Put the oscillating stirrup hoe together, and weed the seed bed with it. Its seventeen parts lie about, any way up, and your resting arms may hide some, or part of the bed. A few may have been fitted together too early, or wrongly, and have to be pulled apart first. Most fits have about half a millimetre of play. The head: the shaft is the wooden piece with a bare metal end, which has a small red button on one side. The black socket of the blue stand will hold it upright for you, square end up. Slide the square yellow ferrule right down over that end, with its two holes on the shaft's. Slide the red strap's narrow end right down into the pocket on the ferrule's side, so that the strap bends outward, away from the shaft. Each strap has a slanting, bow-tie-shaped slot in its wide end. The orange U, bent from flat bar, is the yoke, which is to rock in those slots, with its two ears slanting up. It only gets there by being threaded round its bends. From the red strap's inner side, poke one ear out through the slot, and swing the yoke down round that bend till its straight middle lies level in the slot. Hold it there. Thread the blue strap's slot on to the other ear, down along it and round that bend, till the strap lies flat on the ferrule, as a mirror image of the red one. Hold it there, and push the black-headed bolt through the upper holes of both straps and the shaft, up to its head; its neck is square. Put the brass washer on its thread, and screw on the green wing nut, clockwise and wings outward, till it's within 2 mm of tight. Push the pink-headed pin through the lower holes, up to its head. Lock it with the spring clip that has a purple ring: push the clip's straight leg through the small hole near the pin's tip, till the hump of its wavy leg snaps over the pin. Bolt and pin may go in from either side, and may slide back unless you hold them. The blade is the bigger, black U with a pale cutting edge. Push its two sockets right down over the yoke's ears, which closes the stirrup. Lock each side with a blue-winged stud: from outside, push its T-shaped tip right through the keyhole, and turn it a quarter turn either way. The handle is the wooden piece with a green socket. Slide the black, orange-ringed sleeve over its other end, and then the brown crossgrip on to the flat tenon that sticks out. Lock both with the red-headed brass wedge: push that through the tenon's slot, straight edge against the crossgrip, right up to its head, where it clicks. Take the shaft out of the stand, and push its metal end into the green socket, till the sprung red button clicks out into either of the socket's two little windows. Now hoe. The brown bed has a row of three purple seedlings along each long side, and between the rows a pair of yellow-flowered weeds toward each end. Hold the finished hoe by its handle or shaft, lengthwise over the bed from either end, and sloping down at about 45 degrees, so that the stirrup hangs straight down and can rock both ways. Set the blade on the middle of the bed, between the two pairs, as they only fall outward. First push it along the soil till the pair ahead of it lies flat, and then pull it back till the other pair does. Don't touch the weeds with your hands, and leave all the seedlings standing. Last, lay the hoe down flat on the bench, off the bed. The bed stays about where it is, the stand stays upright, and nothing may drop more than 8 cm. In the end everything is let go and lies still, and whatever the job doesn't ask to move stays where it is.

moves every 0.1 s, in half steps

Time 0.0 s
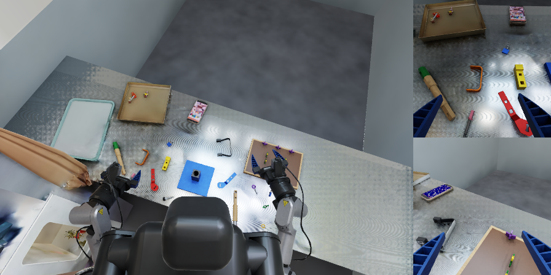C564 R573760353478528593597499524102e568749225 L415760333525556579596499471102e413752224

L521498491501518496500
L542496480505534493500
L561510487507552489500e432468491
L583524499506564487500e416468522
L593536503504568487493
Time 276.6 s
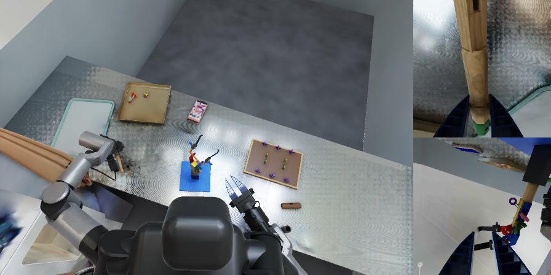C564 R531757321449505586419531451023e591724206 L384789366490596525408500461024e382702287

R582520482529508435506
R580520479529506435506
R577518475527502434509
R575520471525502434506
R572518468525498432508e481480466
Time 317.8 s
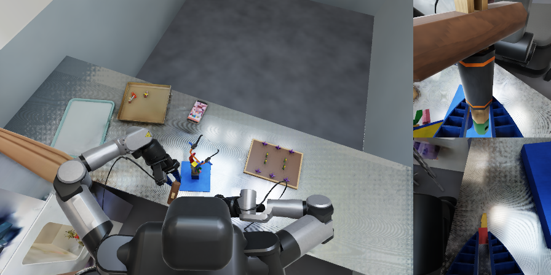C564 R503799293440579509515500599011e602710274 L473753312546572449412530463024e396686302

hold
hold
hold
R500488500
R500476500
R498452502
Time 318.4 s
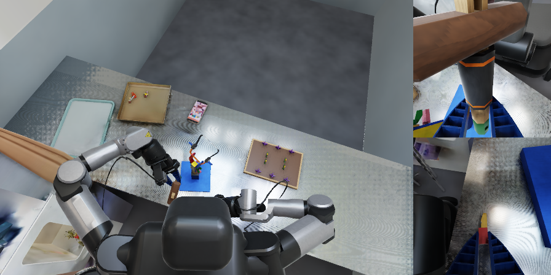C564 R503795293440580509515500599011e603708274 L473753312546572449412530463024e396686302

R499436504
R499456504
R501486504
hold
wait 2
R498474498494498503500
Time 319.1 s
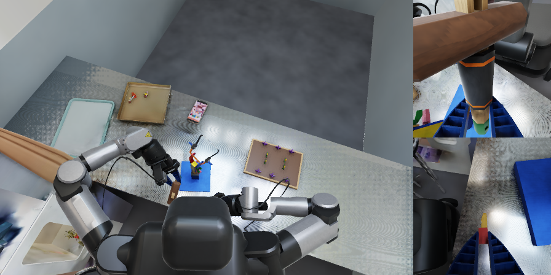C564 R503788293440579508515501599011e604702275 L473753312546572449412530463024e396686302

R498448498487500506500
R497434505485502510500
R497434505482502513500
R497438505479502511500
R497442508479504511500
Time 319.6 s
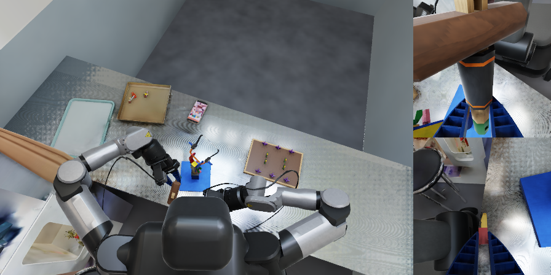C564 R501772291432573494515522596011e605690276 L473753312546572449412530463024e396686302

R495438505476504513500
R497434505472504514500
R491418505464504519500
R488406502457506524500e503514492
R482402502453508525500e500526498
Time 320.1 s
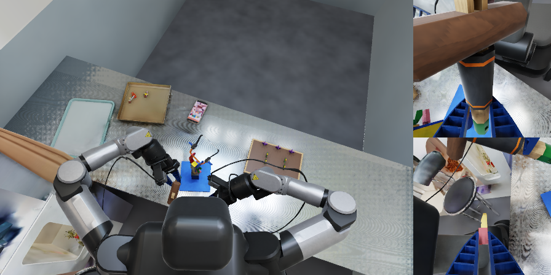C564 R499750290420554474511557582011e606689275 L473753312546572449412530463024e396686302

R474398502449508527500
R455408508455506524500
R439422513462504519500
R435452513481500511500
R441480514
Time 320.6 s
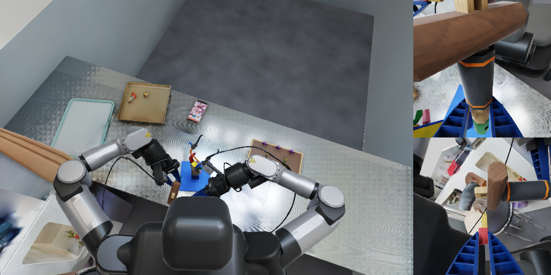C564 R486732292412530464503581559011e601695282 L473753312546572449412530463024e396686302

R465494509
R488498502
hold
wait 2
R494500503
R490500503
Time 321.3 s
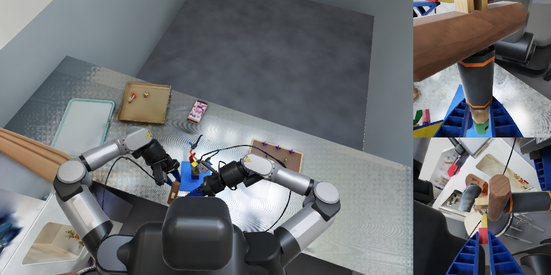C564 R482731293412530464503580560011e599696285 L473753312546572449412530463024e396686302

R488498504502502498500
R490498503
R494498499
hold
hold
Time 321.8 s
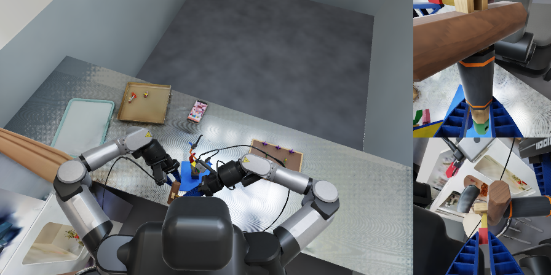C564 R481731293412531465504580560011e598696286 L473753312546572449412530463024e396686302

hold
R496500501
R492500501500498502500
R490498503
R492498503
R496500501
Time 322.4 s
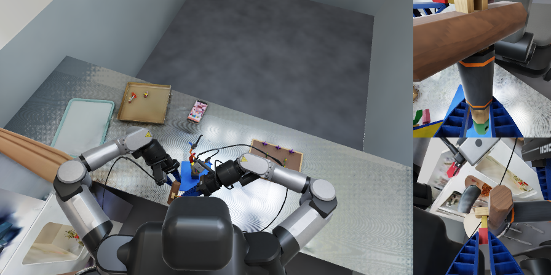C564 R479731294412530464503580560011e597697287 L473753312546572449412530463024e396686302

hold
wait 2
R496500503
R493500505
R491500505
R491500505500500498500
